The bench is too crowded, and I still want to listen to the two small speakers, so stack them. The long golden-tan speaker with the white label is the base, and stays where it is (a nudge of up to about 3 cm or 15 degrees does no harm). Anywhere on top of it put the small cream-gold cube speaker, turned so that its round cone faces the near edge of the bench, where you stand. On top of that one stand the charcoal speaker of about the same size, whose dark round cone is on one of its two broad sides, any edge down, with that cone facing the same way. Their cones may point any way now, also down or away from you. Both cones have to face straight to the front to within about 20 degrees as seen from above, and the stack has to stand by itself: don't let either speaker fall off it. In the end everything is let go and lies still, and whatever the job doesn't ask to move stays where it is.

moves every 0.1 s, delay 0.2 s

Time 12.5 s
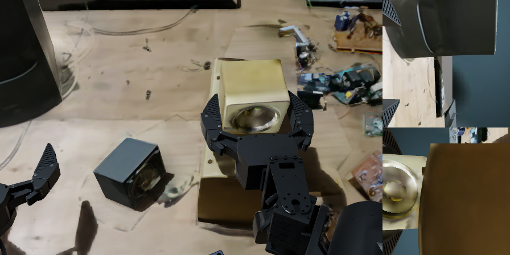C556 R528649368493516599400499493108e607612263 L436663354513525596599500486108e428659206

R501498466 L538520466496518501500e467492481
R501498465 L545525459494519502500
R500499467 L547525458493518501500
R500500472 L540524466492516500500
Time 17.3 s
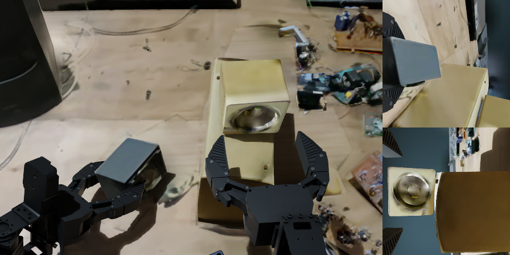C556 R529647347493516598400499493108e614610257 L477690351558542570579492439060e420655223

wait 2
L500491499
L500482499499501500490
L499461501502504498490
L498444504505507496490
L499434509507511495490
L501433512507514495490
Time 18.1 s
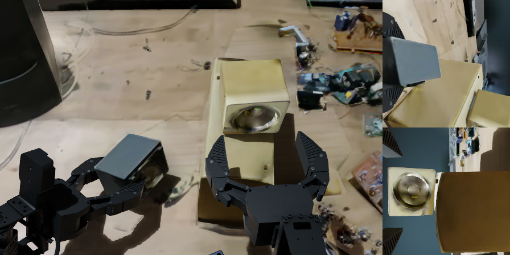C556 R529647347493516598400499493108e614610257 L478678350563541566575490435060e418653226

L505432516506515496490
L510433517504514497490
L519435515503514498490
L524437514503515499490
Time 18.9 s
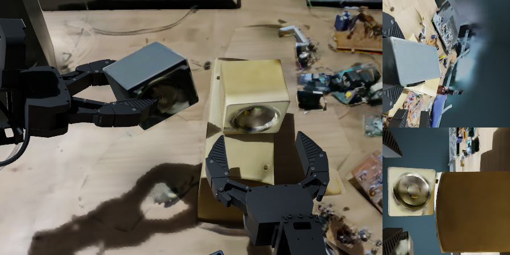C556 R529647347493516598400499493108e614610257 L494632358588531537541492409060e417633256

L555466505500512502490
L556473504499511503490
L551485503499509504490
L545493502499507505490e530463518
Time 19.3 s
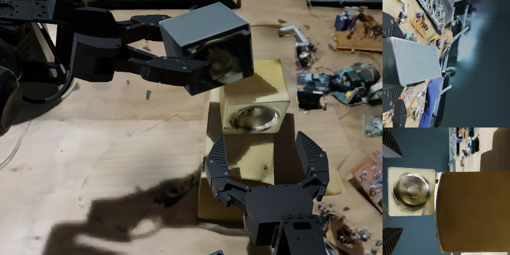C556 R529647347493516598400499493108e614610257 L515619361591534521525492404060e429619270

L531506501498504506490e519472511
L519513501499502506490
L508509501499500503490
L503502500
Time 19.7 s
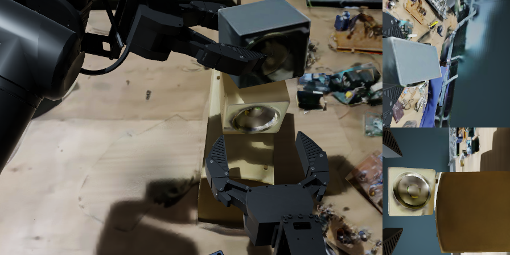C556 R529647347493516598400499493108e614610257 L529621362590542514519492402060e439608277

L499497501
L499496501
L499496501
L499496500
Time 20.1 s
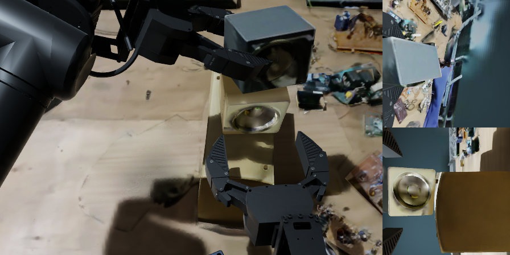C556 R529647347493516598400499493108e614610257 L530622362589543514520491402060e440607277

L500497500
L500497500
L500497501
L500497501
L500497500
L500496500
L500496500
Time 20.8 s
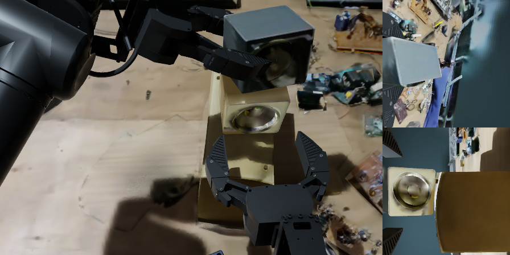C556 R529647347493516598400499493108e614610257 L530622362589543514520491402060e440607277

L499497500
L499497500
L497499501501502499490
L495500503501504499490
L495501503500504499490
L497501503500503499490
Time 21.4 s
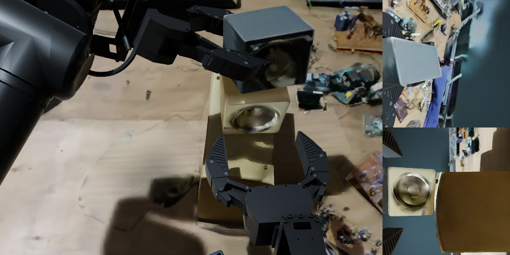C556 R529647347493516598400499493108e614610257 L529623362590542512517492402060e441606277

L496503503501503499490
L497502502e501488503
L498502502e498491502
L497506502
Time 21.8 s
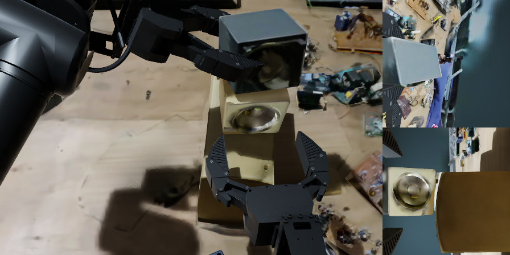C556 R529647347493516598400499493108e614610257 L528624363591540508512491401060e443603278

L498504501
L499503500
L499504501
L499504501e501497501
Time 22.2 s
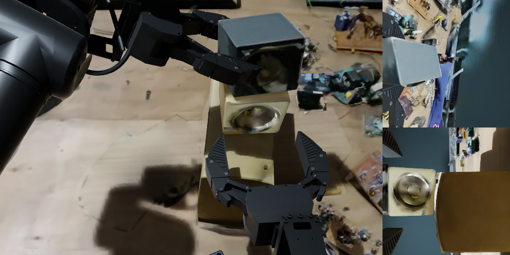C556 R529647347493516598400499493108e614610257 L527626363590542508513492401060e443602278

L500504500
L498507501
L498507501
L498507501
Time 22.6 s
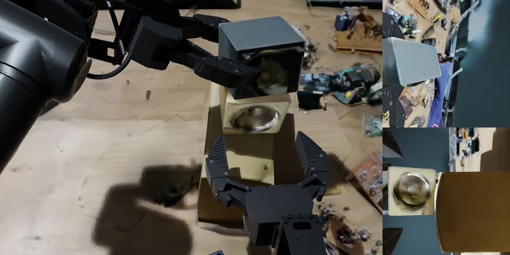C556 R529647347493516598400499493108e614610257 L528627363591541508512493401060e442602278

L500500500500500500490
hold
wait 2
L500501500500500500540
L500501500500500500540
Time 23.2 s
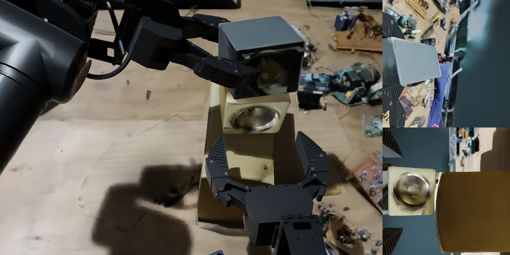C556 R529647347493516598400499493108e614610257 L528627363591540508512493401060e442602278

L500500500500500500540
L499500500500500500529
L499500500500500500515
L499500500500500500507
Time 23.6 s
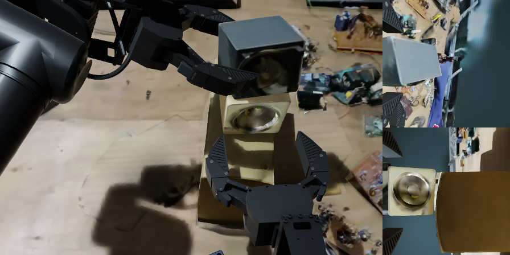C556 R529647347493516598400499493108e614610257 L528627363591541508512493401101e442602278

hold
hold
hold
hold
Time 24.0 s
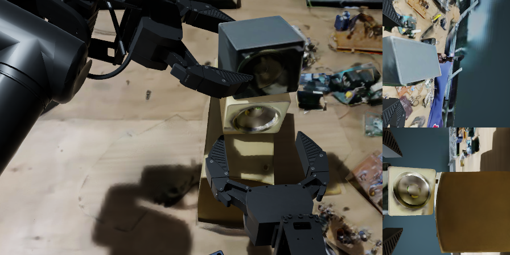C556 R529647347493516598400499493108e614610257 L528627363591541508512493401108e441602278

L493496500
L486492500
L477487499
L474484498
L470481498
L469480498
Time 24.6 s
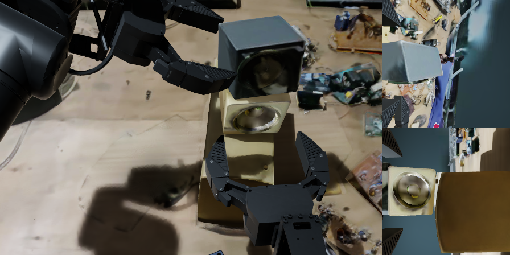C556 R529647347493516598400499493108e614610257 L519623362591541508512493401108e435603278

L470480499
L473481499
L479484499
L482486499
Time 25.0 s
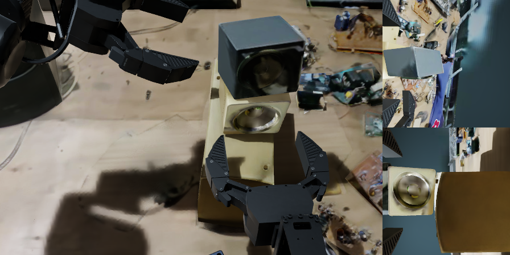C556 R529647347493516598400499493108e614610257 L507617361591541508512493401108e426602277

L491491499
L497495500
L501498499
L501498499
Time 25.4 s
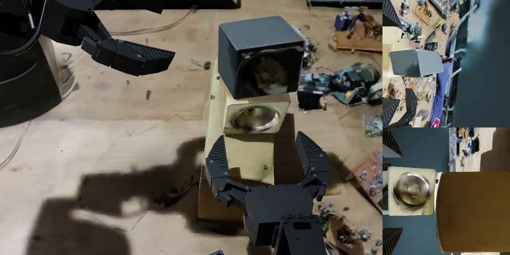C556 R529647347493516598400499493108e614610257 L503614361591541508512493401108e423601276

hold
hold
hold
hold
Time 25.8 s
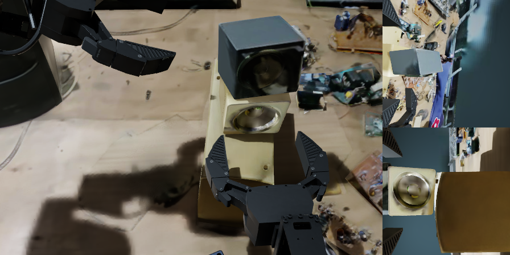C556 R529647347493516598400499493108e614610257 L503614361591541508512493401108e423601276

hold
hold
hold
hold
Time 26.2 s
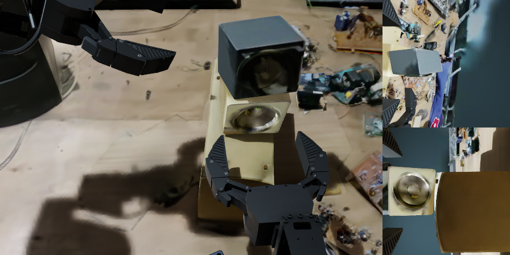C556 R529647347493516598400499493108e614610257 L503614361591541508512493401108e423601276

hold
hold
hold
hold
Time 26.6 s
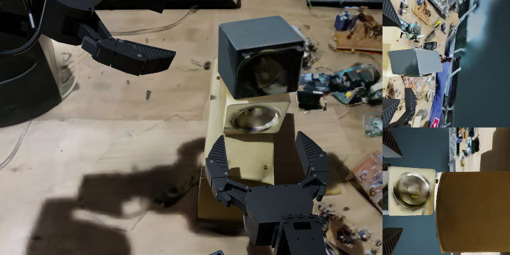C556 R529647347493516598400499493108e614610257 L503614361591541508512493401108e423601276

hold
hold
hold
hold
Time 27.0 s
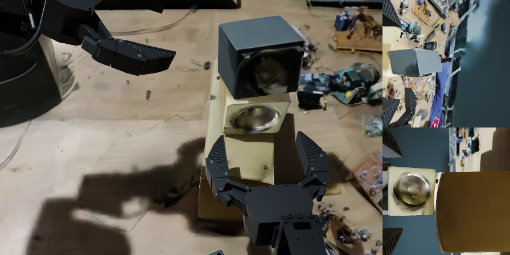C556 R529647347493516598400499493108e614610257 L503614361591541508512493401108e423601276

done
